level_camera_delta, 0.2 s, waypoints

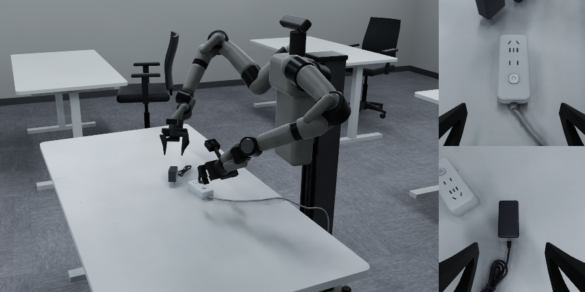R -181 717 1892, -5 70 -71, -100 1 8, 65. L -28 731 1677, -39 67 63, 85 -1 53, 89. Camera 826, 0 34 94, 100 0 0

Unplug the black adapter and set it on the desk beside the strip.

R501499499500498500501 L500498501501500501501
